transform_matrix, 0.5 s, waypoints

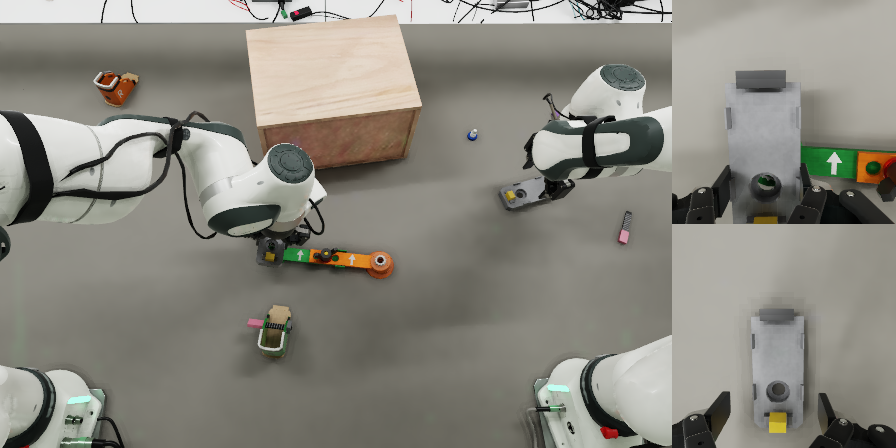R 452 -486 69, 0 0 -100, -97 -26 0, 76. L 319 105 61, 3 18 -98, -12 -98 -18, 57. Camera -60 -3 1028, 40 -3 -92, -3 -100 2
right matrix: 0.261 -0.965 -0.002 0.452 -0.965 -0.261 0.004 -0.486 -0.004 0.001 -1.000 0.069; gripper: 0.076
left matrix: 0.993 -0.116 0.026 0.319 -0.119 -0.977 0.178 0.105 0.005 -0.180 -0.984 0.061; gripper: 0.057

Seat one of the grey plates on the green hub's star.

right matrix: 0.260 -0.966 -0.001 0.452 -0.965 -0.260 0.005 -0.486 -0.005 0.000 -1.000 0.069
left matrix: 0.988 0.154 0.021 0.318 0.148 -0.974 0.172 0.105 0.047 -0.167 -0.985 0.059; gripper: 0.017
